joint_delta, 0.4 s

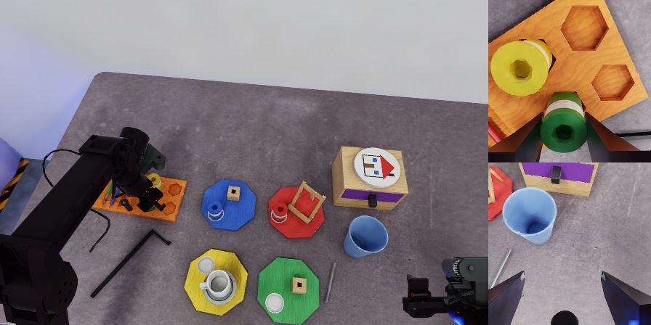R joints -6 64 63 -53 -9 -12, 294 -314 200, 57 8 -82, 14 -99 0, 69. L joints -2 130 110 -69 1 32, 446 291 43, 3 -2 -100, -55 -84 0, 36. Camera 152 -4 782, 51 7 -86, 12 -99 -1

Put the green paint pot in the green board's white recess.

R500500500500500500501 L460455536416498481489
